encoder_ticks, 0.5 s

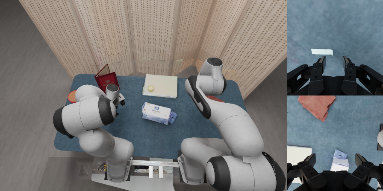R joints -1 -41 0 -153 0 113 45, 333 -257 306, 1 0 -100, -100 2 -1, 85. L joints -12 -8 25 -166 33 152 -12, 312 329 68, -9 18 -98, -77 -63 -5, 37. Camera -198 48 1193, 52 3 -86, 3 -100 -2
2040,1585,2047,306,2044,3333,2565,85,1912,1956,2336,157,2426,3778,1909,37

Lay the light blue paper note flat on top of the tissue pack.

2040,1585,2047,306,2044,3333,2565,85,1922,2063,2337,173,2455,3866,1879,30
